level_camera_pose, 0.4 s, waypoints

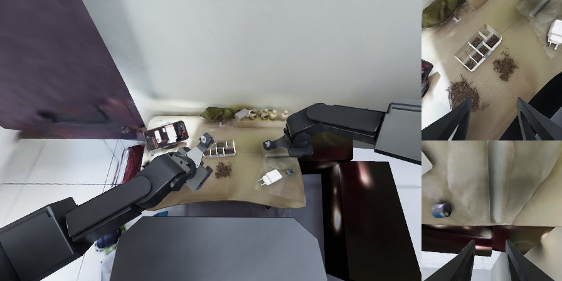R 305 598 295, 33 94 2, -5 0 100, 37. L -25 522 209, 40 82 42, 72 0 -69, 55. Base. Camera 652, 0 87 49, 100 0 0
R576650324533594502495500600037 L494630302540582542572500431055 B500500500

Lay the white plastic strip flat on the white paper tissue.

R576641326532595504495498600038 L494630302540582542572500431056
